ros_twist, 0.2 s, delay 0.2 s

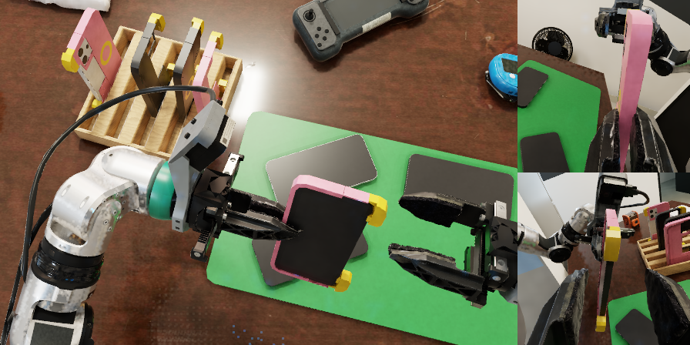R 248 -84 250, 9 100 0, 93 -8 -37, 45. L 235 22 210, -8 -100 0, -92 7 39, 10. Camera 120 25 705, 31 7 -95, 22 -98 0

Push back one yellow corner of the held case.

right_twist: {linear: {x: 0.075, y: 0.004, z: -0.029}, angular: {x: 0.03, y: 0.01, z: 0.04}}
right_gripper: {position: 0.046}
left_twist: {linear: {x: 0.003, y: 0.000, z: -0.001}, angular: {x: 0.01, y: 0.00, z: 0.01}}
left_gripper: {position: 0.000}
